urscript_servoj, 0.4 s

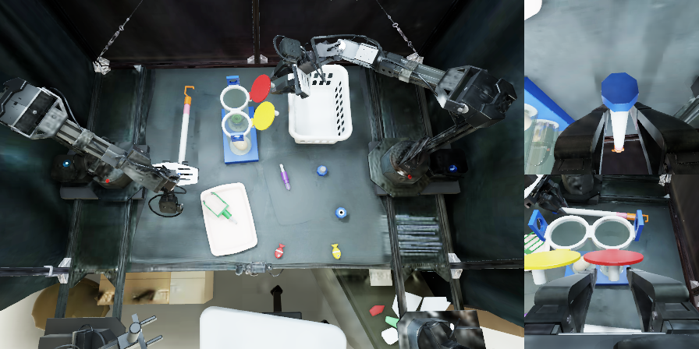R joints -39 -5 22 53 42 -73, 184 -45 241, -5 79 -60, 100 7 1, 33. L joints -26 -8 48 26 65 53, -1 247 82, 45 0 -89, 6 100 3, 18. Camera -320 -10 1021, 29 0 -96, -1 -100 0
servoj([-0.6830, -0.0925, 0.3809, 0.9317, 0.7286, -1.2826]) # right
rq_move(115) # right
servoj([-0.4529, -0.1428, 0.8352, 0.4564, 1.1384, 0.9202]) # left
rq_move(181) # left

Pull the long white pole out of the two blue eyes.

servoj([-0.6877, -0.0935, 0.3797, 0.9393, 0.7306, -1.2914]) # right
rq_move(110) # right
servoj([-0.4580, -0.1577, 0.8255, 0.4546, 1.1528, 0.9294]) # left
rq_move(255) # left
